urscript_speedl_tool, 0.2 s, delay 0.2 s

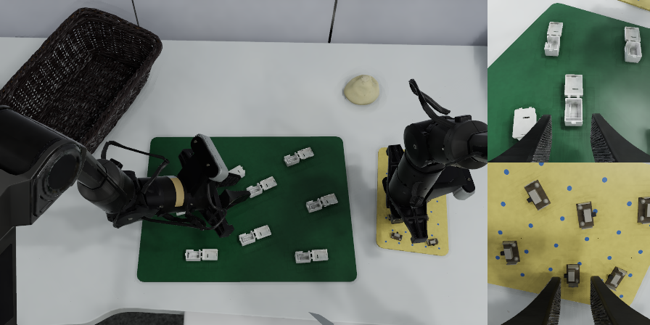R 250 835 390, 1 100 0, 11 0 -99, 22. L -16 824 429, 73 57 37, 45 1 -89, 29. Camera 866, -1 86 50, 100 1 0

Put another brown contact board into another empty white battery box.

speedl(in_tool([-0.002, -0.001, 0.001, 0.00, 0.00, 0.00]), a=5) # right
rq_move(197) # right
speedl(in_tool([0.001, 0.002, -0.001, 0.00, 0.00, 0.00]), a=5) # left
rq_move(177) # left
